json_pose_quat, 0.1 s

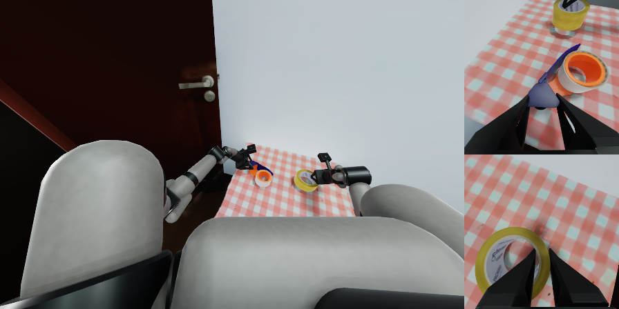R 447 -371 60, 55 4 -84, 7 -100 0, 23. L 526 -49 60, 1 -76 -65, -100 0 -1, 43. Base. Camera 63 61 623, 69 -1 -72, 0 -100 0
{"right": {"position": [0.447, -0.371, 0.060], "rotation": [0.008, -0.957, -0.036, -0.286], "gripper": 0.023}, "left": {"position": [0.526, -0.049, 0.060], "rotation": [0.291, 0.641, -0.644, 0.299], "gripper": 0.043}, "base": [0.000, 0.000, 0.000]}

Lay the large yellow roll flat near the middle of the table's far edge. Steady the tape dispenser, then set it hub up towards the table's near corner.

{"right": {"position": [0.495, -0.364, 0.061], "rotation": [-0.018, -0.956, 0.042, -0.288], "gripper": 0.006}, "left": {"position": [0.538, -0.033, 0.059], "rotation": [0.273, 0.682, -0.599, 0.318], "gripper": 0.025}}
